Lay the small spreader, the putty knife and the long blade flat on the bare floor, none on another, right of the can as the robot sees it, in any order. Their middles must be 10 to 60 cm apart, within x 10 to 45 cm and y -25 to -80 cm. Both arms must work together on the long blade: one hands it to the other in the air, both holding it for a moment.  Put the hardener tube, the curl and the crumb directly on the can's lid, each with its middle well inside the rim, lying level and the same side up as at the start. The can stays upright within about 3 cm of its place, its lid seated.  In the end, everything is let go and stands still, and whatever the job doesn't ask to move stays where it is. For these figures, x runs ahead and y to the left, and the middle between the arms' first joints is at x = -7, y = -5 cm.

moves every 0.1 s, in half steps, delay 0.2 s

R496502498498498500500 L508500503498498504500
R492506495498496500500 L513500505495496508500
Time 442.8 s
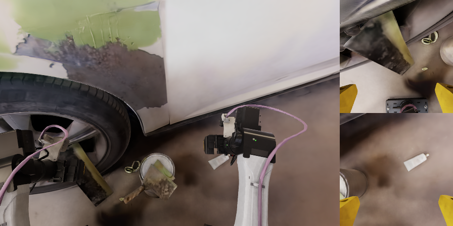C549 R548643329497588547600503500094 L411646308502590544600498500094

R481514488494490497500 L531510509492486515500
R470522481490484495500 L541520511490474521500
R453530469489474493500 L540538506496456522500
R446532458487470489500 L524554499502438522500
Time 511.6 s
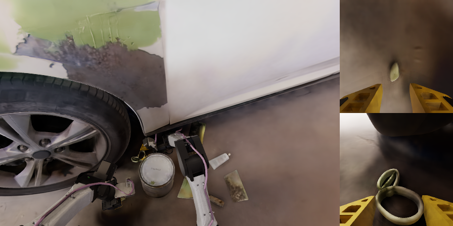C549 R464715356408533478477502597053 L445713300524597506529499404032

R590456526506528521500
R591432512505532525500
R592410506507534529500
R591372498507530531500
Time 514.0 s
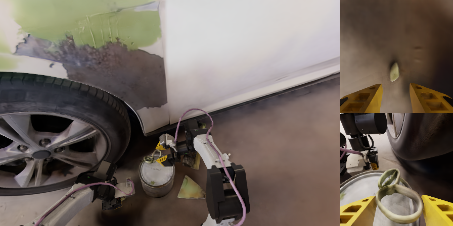C549 R485675334408538490490503599052 L445713300524597506529499404032

R492488485501498506500
R492490483499498508500
R492492483499498508500
R494488483499500508500
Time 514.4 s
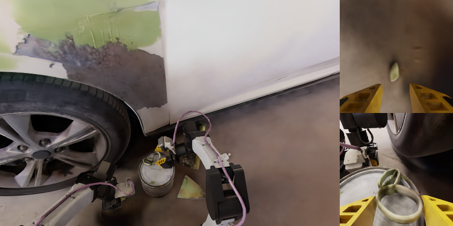C549 R485677334409540490490502599052 L445713300524597506529499404032

R494484485499500508500
R495480487499500508500
R495480487499500508500
R495480487499500508500
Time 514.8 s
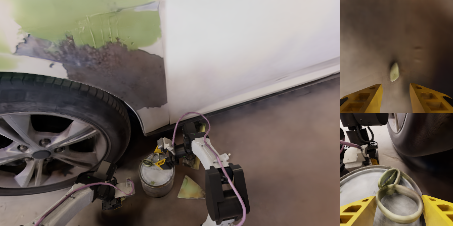C549 R484678333409540489489502599052 L445713300524597506529499404032

R495480487499500508500
R495480489499500508500
R497482492499500508500
R498484496499500508500
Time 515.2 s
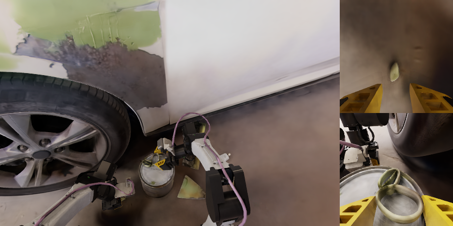C549 R484678332409540490490502599052 L445713300524597506529499404032

R498490498497498506500
R500494498
hold
hold
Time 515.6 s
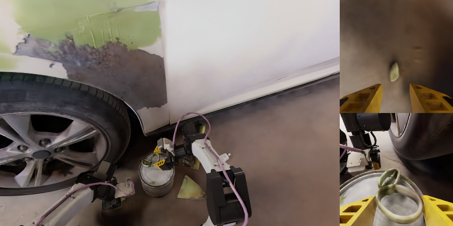C549 R483676331408537489489502599052 L445713300524597506529499404032

hold
R500500504
R499500506
R499500506
